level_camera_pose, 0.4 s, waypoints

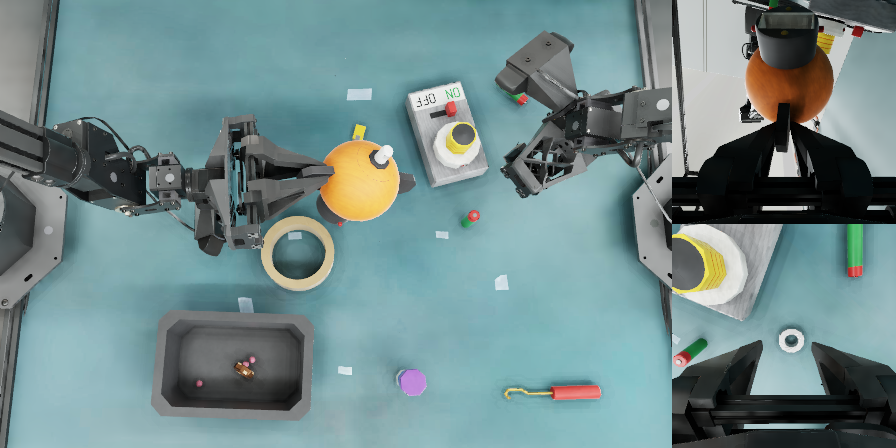R 267 724 243, -15 98 15, 78 3 62, 48. L -15 639 189, 100 2 8, -8 22 97, 10. Camera 781, 2 98 20, 100 -2 0
R567681311485598515578503562048 L496660297600502508492522597010

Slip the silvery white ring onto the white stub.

R569687310489598514578500563048 L497659298600501509491522597000
